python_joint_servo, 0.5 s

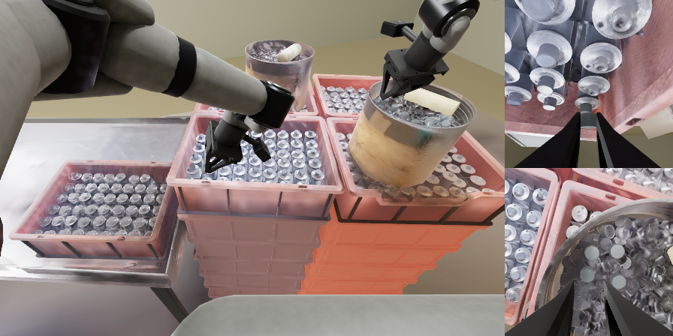R joints -89 46 -74 -74 102 63 7, 563 -238 1157, 35 9 -93, 26 -97 0, 25. L joints -89 18 -99 -88 7 73 -74, 468 161 1025, -8 50 -86, -99 -17 0, 13. Torso joints 709. Base. Camera 65 62 1432, 70 0 -71, 0 -100 0
right.servo_j([-1.546, 0.797, -1.284, -1.283, 1.788, 1.092, 0.126])
right.gripper.move(0.025)
left.servo_j([-1.547, 0.312, -1.722, -1.531, 0.122, 1.272, -1.287])
left.gripper.move(0.013)
torso.move(0.709)
base.move(0.000, 0.000, 0.000)

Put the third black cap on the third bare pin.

right.servo_j([-1.577, 0.782, -1.335, -1.261, 1.791, 1.068, 0.099])
right.gripper.move(0.027)
left.servo_j([-1.527, 0.306, -1.722, -1.523, 0.122, 1.272, -1.277])
left.gripper.move(0.008)
